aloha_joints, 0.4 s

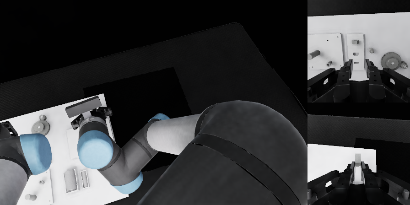R joints -152 -59 123 -197 -106 17, 521 98 77, 71 6 -70, 8 -100 0, 11. L joints -188 -86 125 -128 -90 -94, 448 325 107, 0 0 -100, 100 -6 0, 26. Camera 159 -1 775, 42 -14 -90, -32 -95 0
[-3.279, -1.507, 2.178, -2.238, -1.571, -1.643, 0.30, -2.661, -1.031, 2.154, -3.440, -1.850, 0.289, 0.13]

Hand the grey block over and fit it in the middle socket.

[-3.279, -1.507, 2.178, -2.238, -1.571, -1.643, 0.30, -2.716, -1.033, 2.139, -3.398, -1.222, -0.373, 0.01]
